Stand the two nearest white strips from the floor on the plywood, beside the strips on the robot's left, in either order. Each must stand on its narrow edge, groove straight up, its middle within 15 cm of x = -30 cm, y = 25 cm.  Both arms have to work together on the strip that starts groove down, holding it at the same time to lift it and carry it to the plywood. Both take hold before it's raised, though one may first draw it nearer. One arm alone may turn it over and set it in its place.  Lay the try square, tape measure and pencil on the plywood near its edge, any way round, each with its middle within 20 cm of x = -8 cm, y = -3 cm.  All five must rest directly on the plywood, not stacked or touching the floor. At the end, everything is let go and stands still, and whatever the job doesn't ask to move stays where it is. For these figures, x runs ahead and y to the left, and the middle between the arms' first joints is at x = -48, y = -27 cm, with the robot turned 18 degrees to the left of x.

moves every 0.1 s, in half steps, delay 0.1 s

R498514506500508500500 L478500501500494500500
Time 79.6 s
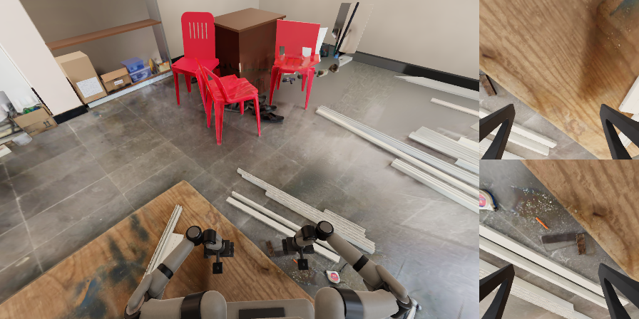C545 R564767358503600500400503498089e621708298 L474767353499600500400499495089e421708288

R497528512500518500500 L456500502500486500500
R493538514500522502500e496502504 L432498503500478500500
R493542512498524502500e496496506 L424496506502476500500e481442471
R495534514498522500500 L426498507502476500500e485442475
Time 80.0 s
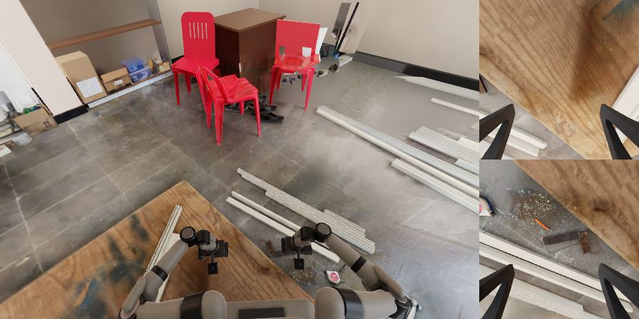C545 R563775359503600499401503512089e620710298 L464768353501600499401501484089e418702284

R497526522502522500493 L424498504502478502500
R493532518502520502493 L428502499500478500500
R491538512500522504500e494504506 L424504502500476500500
R494542510498522504500e492502508 L420496508502474502500
